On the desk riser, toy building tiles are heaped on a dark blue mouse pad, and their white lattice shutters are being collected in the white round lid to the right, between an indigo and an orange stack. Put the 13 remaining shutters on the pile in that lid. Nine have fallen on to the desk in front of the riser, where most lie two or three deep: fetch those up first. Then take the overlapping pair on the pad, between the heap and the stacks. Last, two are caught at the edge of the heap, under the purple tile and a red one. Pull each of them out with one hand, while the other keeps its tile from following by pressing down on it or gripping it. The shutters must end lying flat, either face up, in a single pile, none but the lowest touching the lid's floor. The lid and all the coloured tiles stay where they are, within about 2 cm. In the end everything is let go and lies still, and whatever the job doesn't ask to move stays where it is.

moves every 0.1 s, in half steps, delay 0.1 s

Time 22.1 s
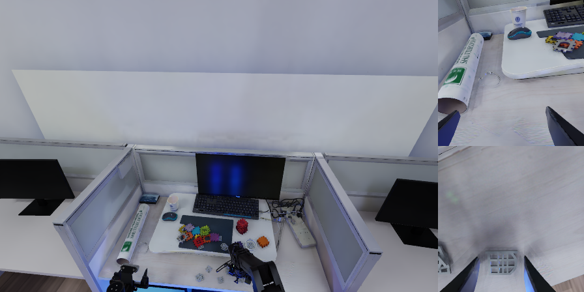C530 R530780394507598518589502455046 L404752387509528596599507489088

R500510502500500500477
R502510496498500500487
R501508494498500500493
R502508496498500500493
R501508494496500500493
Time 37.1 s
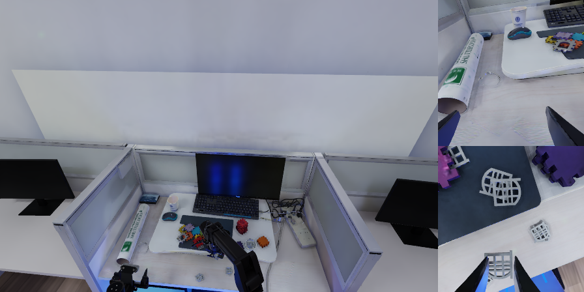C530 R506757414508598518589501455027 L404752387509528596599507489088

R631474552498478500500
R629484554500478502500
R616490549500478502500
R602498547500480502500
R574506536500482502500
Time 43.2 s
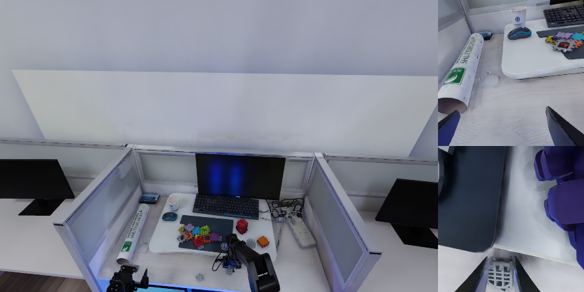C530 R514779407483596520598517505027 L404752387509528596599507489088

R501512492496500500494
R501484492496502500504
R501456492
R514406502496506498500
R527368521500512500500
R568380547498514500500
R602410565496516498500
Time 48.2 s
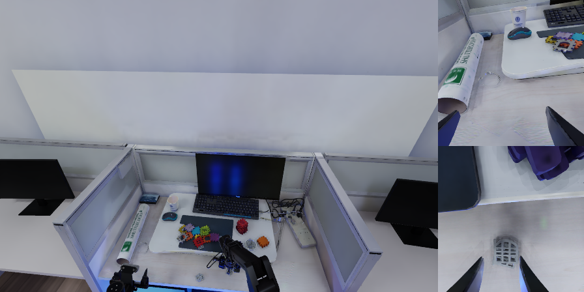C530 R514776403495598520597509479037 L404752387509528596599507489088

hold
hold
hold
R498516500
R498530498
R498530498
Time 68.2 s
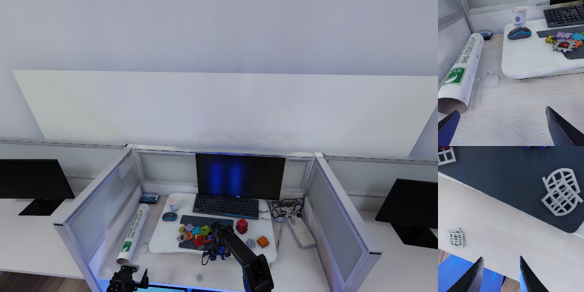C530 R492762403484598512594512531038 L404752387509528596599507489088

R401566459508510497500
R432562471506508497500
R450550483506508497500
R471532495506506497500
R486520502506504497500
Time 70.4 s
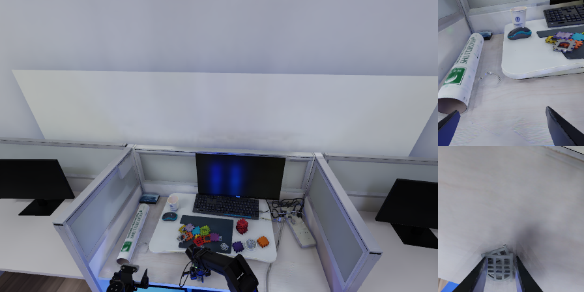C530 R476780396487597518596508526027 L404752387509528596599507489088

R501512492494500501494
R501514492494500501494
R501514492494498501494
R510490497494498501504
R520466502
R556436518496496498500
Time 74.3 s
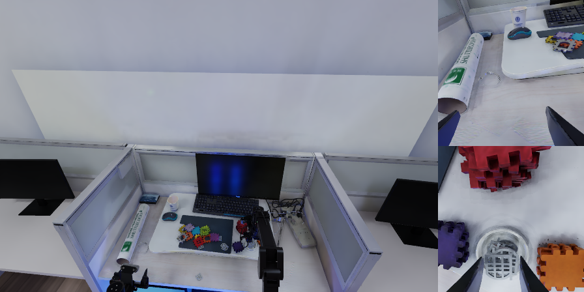C530 R545759432483597516591509540038 L404752387509528596599507489088

hold
R489482495
R479466490502498498500
R432464465500494496500
R395470445500492496500
R363490429500490496500
R357506429501490494500
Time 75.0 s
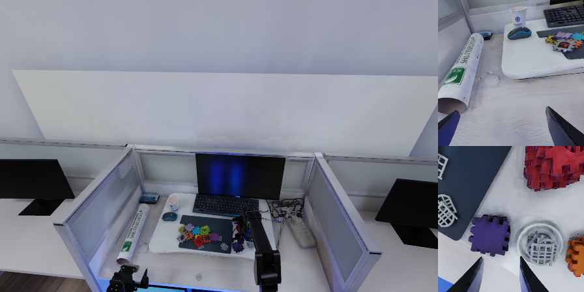C530 R522753420484598515588507547038 L404752387509528596599507489088

R359524431501492494500
R359532431501492494500
R364546435504494496500
R366554437504494496500
R384562449504494496500
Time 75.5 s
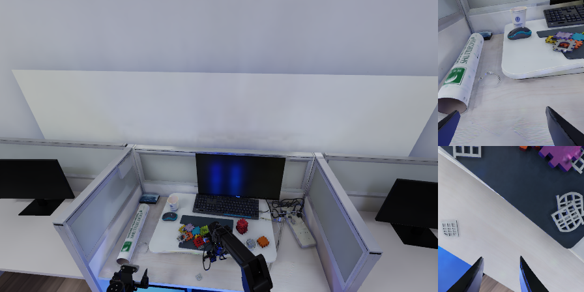C530 R491762403486598513583504556038 L404752387509528596599507489088

R401568457504496496500
R432566471502498496500
R454558483504498496500
R477542494
R492528501
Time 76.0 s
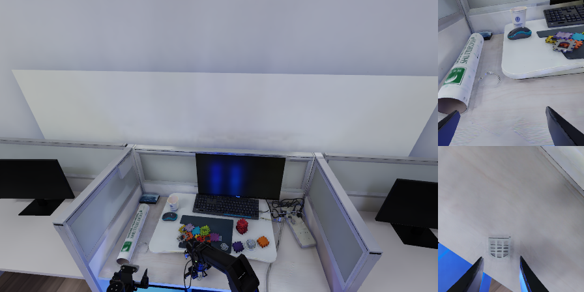C530 R474775395488598513580502559038 L404752387509528596599507489088

R498514502
R500508504
R502506502
R502506502
R502504502
R502504502
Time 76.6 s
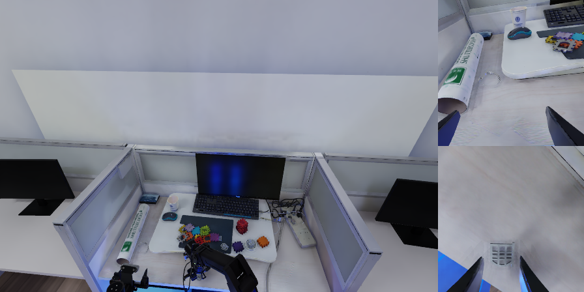C530 R474776395488598514581502559038 L404752387509528596599507489088

R502504502
hold
hold
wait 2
R500514500500504500500
R500528500500508500500
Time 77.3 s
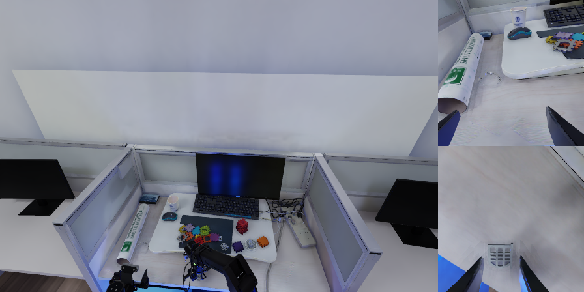C530 R474778396489598514581501558038 L404752387509528596599507489088

R500528500500506500500
R500520502
R500512502500502502483
R504512500498500500483
R508512499498500496491
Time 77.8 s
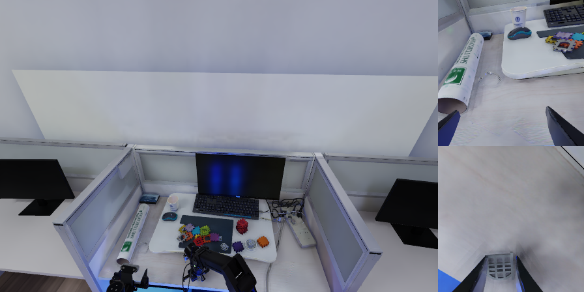C530 R473780396487598516583502556027 L404752387509528596599507489088

R508512497498500496494
R510512497498502496494
R510512497498502496494
R518488502498500496504
R527464505
R561432521
R585404541500496500500
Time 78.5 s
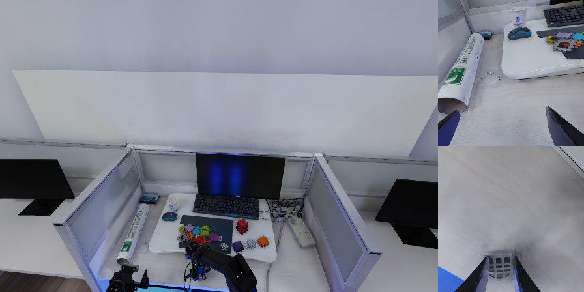C530 R478776397489598514583501556027 L404752387509528596599507489088

R615404554500494500500
R629414554498490500500
R639430555498490500500
R639440557498488500500
R641452559498488500500
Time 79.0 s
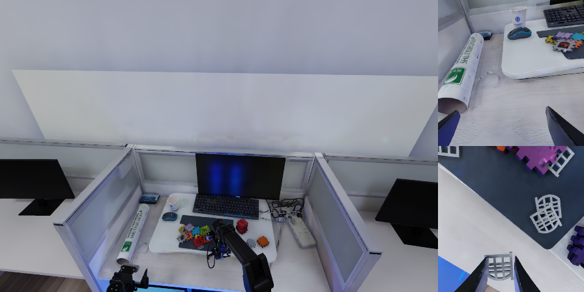C530 R509756413489598515582501557027 L404752387509528596599507489088

R643464558498488500500
R631482552496488500500
R616490545496488502500
R584496533496488502500
R563500525496492502500
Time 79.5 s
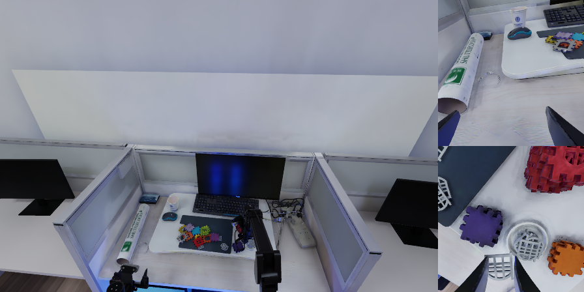C530 R541752427489598514580501560027 L404752387509528596599507489088

R534502512498494504500
R519504504498496504500
hold
hold
R496496496
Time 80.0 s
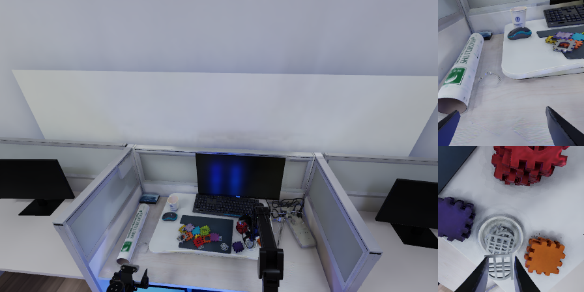C530 R546753430488598513579502562027 L404752387509528596599507489088

R496496498
R498498498
hold
hold
hold
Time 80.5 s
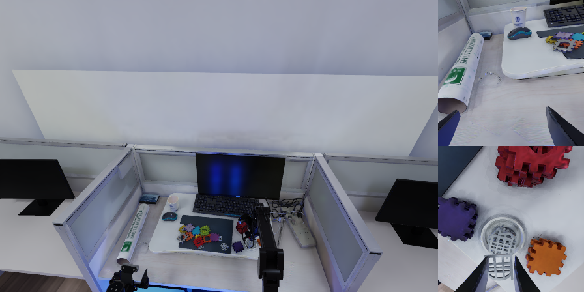C530 R545752430486598513578503562027 L404752387509528596599507489088

R496506504
R491512509502500502500
R491524511
R491532511504500504500
R495526509
R497514508
R499502508504500500514
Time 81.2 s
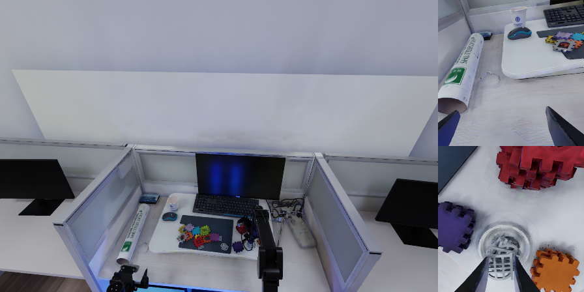C530 R544758430485598513578504563027 L404752387509528596599507489088

R498500504502500500511
R498500502502500500506
hold
R498498504
R498496504
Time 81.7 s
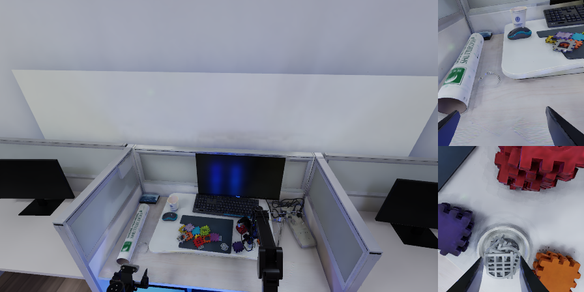C530 R544759431485598513578503563038 L404752387509528596599507489088

R486482500502496500500
R473468497502490498500
R422468485504472496500
R380476475505456491500
R364502471505448491500
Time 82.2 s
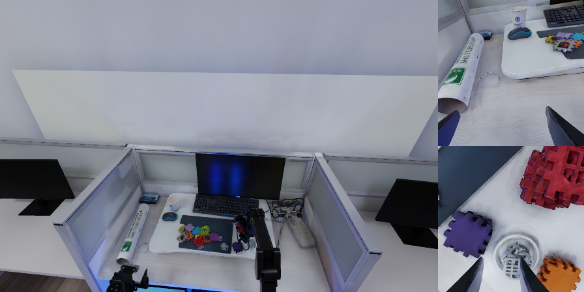C530 R530754429484598514567500574038 L404752387509528596599507489088

R376524474503452490500
R414536484505464491500
R441538491505472493500
R470532497503484494500
R486522504502492496500
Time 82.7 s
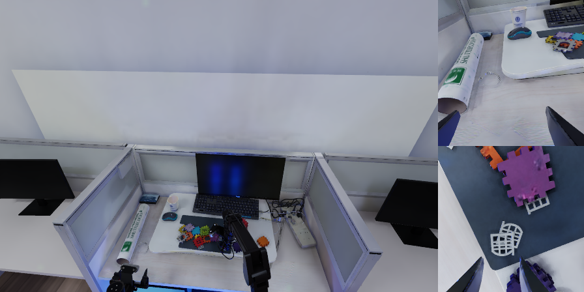C530 R508760424484598512542496591038 L404752387509528596599507489088

R498514502
R502508500
R502506500
R502506500
R502504500
R502504502
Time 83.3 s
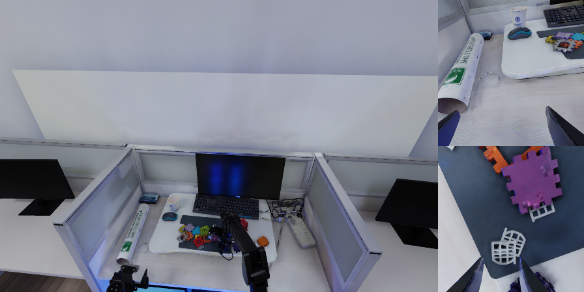C530 R508761424485598512541495591038 L404752387509528596599507489088

R502504500
hold
hold
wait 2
R497514506
R494528515
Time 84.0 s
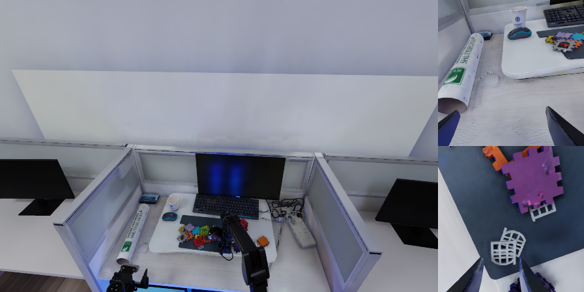C530 R508762424486598512541495591038 L404752387509528596599507489088

R495530511
R498522504
R500512504502502500482
R500512502502500500482
R502512502500502498491
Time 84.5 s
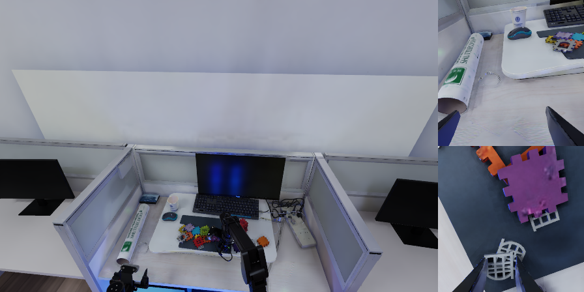C530 R507765425484598512541495591027 L404752387509528596599507489088

R504512502500502496494
R504512502500502496494
R504512502500502498494
R518488502498506498504
R530464503498512498500
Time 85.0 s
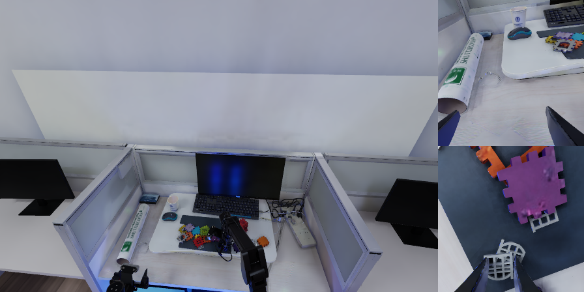C530 R508764426485598513542495591027 L404752387509528596599507489088

R579440505498530498500
R621430507500546500500
R644438508500554500500
R638454509500552500500
R607474504498540500500
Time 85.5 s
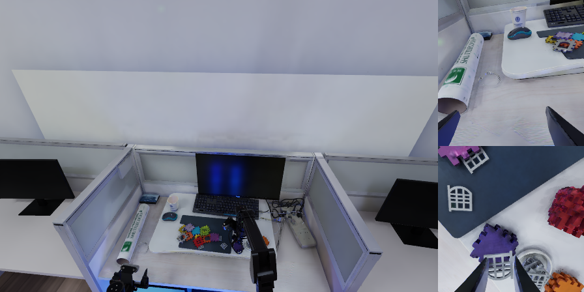C530 R534753429491598517568494573027 L404752387509528596599507489088

R583484501498530502500
R548494501500518502500
R526500499500510502500
R506500499
R502496502
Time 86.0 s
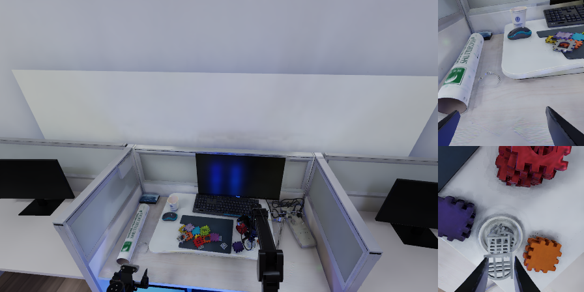C530 R545752429493598517577495563027 L404752387509528596599507489088

R500496502
R500494500
R500496500
R500496500
R500496500
R500496500
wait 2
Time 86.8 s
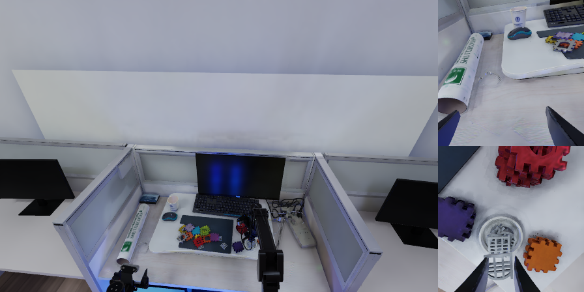C530 R545752429492598517578495563027 L404752387509528596599507489088

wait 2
R496510504
R493520509
R495528509
R495536507
R496530504
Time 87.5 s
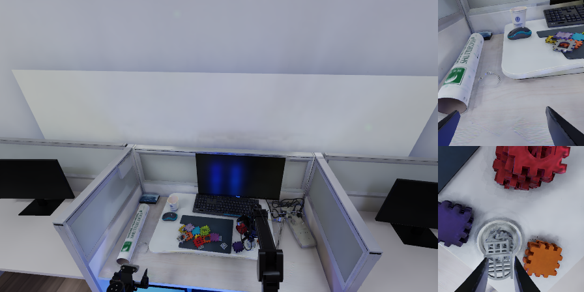C530 R545755430492598518578495562027 L404752387509528596599507489088

R496522502
R498514502498498500514
R498510500498498500511
R498508500498500500506
R500508500
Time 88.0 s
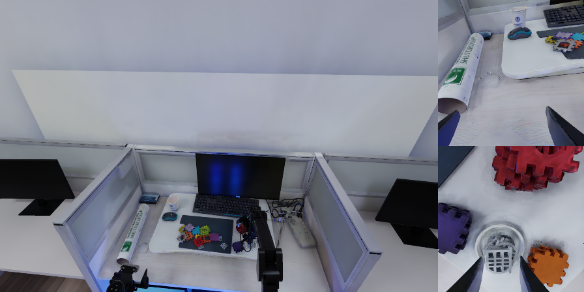C530 R544757431492598518578495562038 L404752387509528596599507489088

R500508500
R500508500
R486490500498498500500
R473472497498496502500
R417472491496490504500
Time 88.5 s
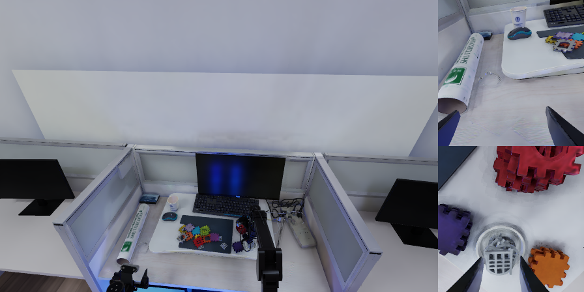C530 R542755431492598518577495563038 L404752387509528596599507489088

R369484484492488505500
R349512483491486505500
R361532483491490505500
R402542489492494503500
R431540494496496502500
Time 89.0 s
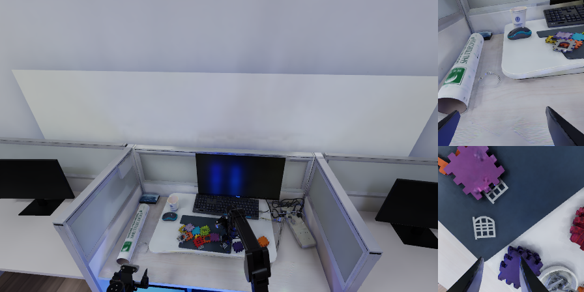C530 R511758428486598511570502572038 L404752387509528596599507489088

R462528500
R482522502
R496512500
R498506500
hold
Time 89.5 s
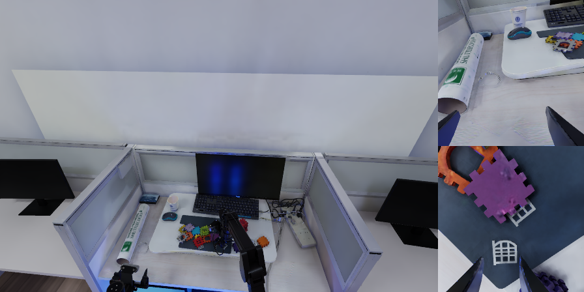C530 R506762428485598511569502572038 L404752387509528596599507489088

hold
hold
R500514500500496500500 L513498507500500500460
R500528500500494500500 L526496515500502500460
R500530500 L554490534498512502460
R500522502 L576484550496522502460
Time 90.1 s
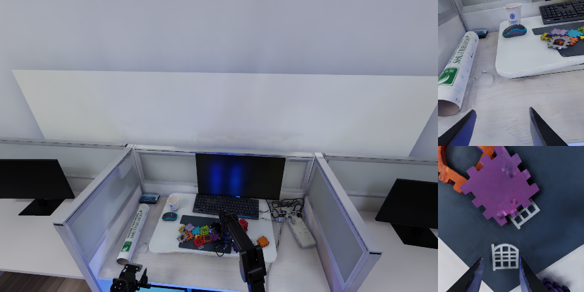C530 R506766428485598510568502573038 L412754390514534593598509482034

R500510502502498500482 L597480562498530500460
R502510500500498500482 L608478566498534500474
R506510497498498498491 L614482568496538500493
R506510497498500496494 L616486567496540502500
R506510497498500496494 L616492564494540503500
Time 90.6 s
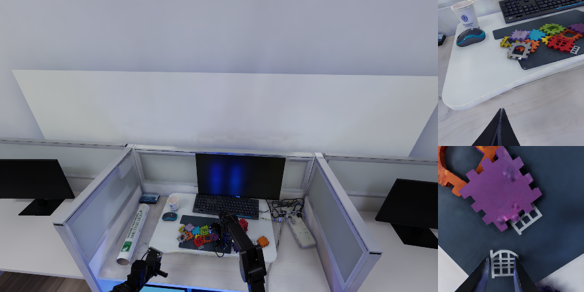C530 R506766428484598512567502574027 L436752406538542582589508455000

R506510497498500496494 L616494562492540503500
R514490496498502496504 L613498560490540503500
R522470498 L613502556489540505500
R556450498498506498500 L613508554487540508500
R585436503502510500500 L612508552487540508500
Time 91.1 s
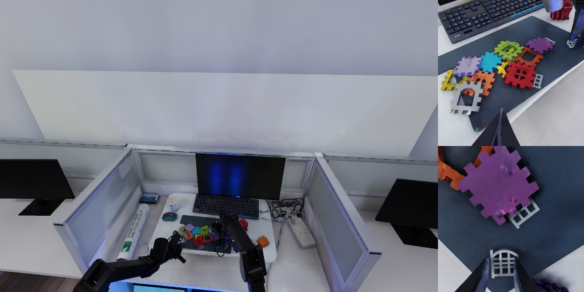C530 R510763428486598510568503573027 L459752421558549565573506432000

R611434502502514502500 L610510552487542508500
R615436503502512502500 L610510550487542508500
R607454500500510502500 L599510541489538505500
R597466499500508502500 L588510534489534505500
R570476498502506504500 L567510525491526505500
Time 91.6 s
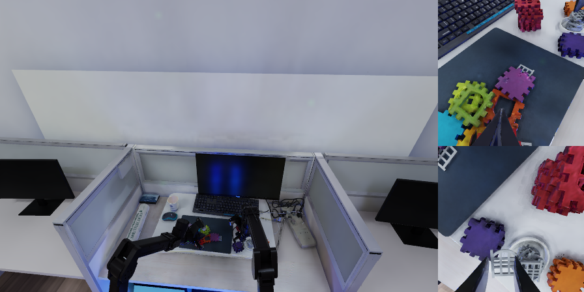C530 R537753429488599511577502564027 L483753435571556542550501413000

R554482500 L552510516492520505500
R528488499 L533508506494512503500
R514490498502500502500 L520506500496508500500
R502490500 L508500497
R498490500 L506496495
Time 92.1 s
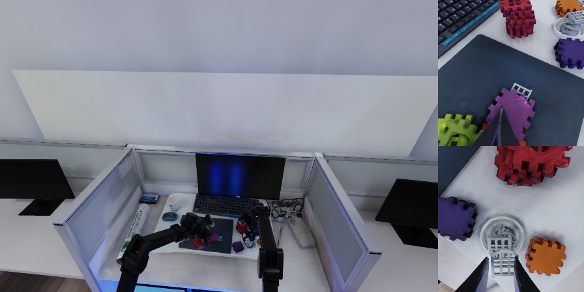C530 R545752429487598512578502562027 L490755439573559534543498410000

R496488500 L504496496
R498488500 L504496496
R498490500 L504496496
R498490498 L504496496
R498490498 L502498496
R498492500 L502498498
R498496500
